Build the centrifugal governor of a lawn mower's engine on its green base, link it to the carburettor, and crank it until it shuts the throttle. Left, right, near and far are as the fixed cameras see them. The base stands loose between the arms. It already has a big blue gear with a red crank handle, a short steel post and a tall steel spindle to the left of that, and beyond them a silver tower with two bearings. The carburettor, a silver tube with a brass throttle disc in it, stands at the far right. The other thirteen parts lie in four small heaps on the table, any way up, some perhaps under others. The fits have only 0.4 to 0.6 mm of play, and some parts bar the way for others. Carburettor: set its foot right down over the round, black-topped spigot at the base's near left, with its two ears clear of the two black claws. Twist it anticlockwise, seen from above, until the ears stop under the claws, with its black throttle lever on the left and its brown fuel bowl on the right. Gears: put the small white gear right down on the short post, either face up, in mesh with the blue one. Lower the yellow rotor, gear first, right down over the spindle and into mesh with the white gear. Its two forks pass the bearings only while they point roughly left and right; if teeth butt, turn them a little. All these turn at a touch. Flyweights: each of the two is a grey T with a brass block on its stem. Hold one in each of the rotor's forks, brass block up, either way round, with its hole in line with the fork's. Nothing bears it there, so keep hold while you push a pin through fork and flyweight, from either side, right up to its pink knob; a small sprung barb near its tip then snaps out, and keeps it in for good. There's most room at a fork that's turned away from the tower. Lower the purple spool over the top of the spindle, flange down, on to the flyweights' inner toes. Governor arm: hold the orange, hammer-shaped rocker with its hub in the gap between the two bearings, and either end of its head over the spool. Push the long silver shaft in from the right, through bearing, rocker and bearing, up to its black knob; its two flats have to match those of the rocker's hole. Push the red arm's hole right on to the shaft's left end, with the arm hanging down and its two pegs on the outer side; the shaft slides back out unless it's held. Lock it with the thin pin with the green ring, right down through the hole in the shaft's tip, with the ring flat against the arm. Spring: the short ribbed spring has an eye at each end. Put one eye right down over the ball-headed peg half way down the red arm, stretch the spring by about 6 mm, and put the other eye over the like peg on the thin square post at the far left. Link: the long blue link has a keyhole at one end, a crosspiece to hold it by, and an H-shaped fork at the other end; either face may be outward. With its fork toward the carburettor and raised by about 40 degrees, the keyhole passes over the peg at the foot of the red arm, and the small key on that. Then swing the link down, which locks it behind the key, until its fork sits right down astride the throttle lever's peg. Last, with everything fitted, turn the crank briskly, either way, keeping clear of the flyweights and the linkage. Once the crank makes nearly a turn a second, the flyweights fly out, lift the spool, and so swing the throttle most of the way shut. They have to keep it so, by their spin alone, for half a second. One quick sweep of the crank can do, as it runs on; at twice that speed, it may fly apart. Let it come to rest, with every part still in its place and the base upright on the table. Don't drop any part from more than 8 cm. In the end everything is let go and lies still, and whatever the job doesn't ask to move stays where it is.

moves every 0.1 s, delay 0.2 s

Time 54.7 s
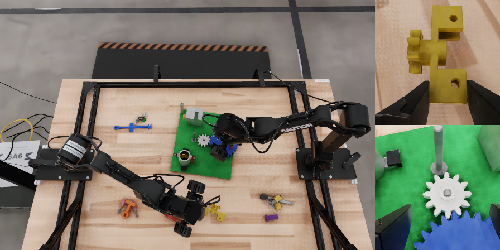C565 R525746349441577524538500592062 L517747283566575495468523408027

R495492468513472506490 L481488524475481496490
R494488457518462509500 L474485531466474495490
R497485451522459511500 L474487532461471496490
R500483452523460513500 L479488528460472496490
R504483455523464514500 L486492524460474496490
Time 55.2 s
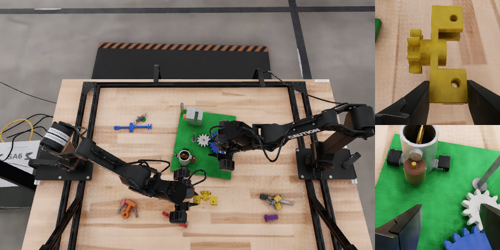C565 R523742338429569513505487599046 L510742291571569491492495400027

R506484458522467515500 L492494522460476496490
R506488470516477512500 L500495518460478497490
R505492482510485508500 L504495516461479497490
R503497492504494503500 L505495510472486498490
R501500498 L503499506483492499490
